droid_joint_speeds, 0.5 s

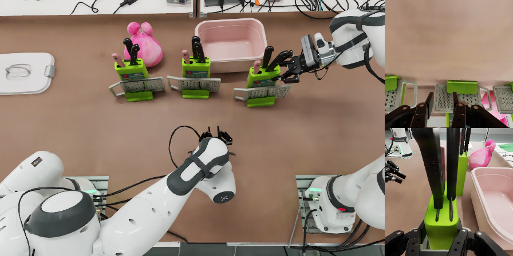R joints 49 14 -48 -133 76 109 -142, 485 -312 182, -3 82 -58, 100 4 2, 49. L joints 51 -49 -129 -115 36 145 58, 262 -55 101, 82 1 -57, -2 100 0, 32. Camera -45 29 1035, 32 1 -95, -1 -100 -1

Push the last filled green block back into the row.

[-0.11, 0.12, 0.06, 0.16, 0.02, -0.08, 0.03, 0.91, 0.00, 0.00, 0.00, 0.00, 0.00, 0.00, 0.00, 0.62]
